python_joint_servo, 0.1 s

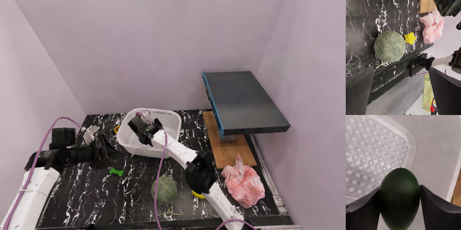R joints 48 139 135 -53 43 11, 459 22 150, 77 -17 -62, 18 -87 46, 52. L joints 2 68 70 -57 46 -24, 251 187 269, 44 -69 -58, 0 -65 76, 79. Camera -68 -53 856, 69 0 -73, -3 -100 -3
right.servo_j([0.831, 2.430, 2.363, -0.926, 0.745, 0.188])
right.gripper.move(0.052)
left.servo_j([0.042, 1.188, 1.223, -1.000, 0.796, -0.416])
left.gripper.move(0.079)

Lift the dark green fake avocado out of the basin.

right.servo_j([0.828, 2.401, 2.357, -0.926, 0.764, 0.194])
right.gripper.move(0.012)
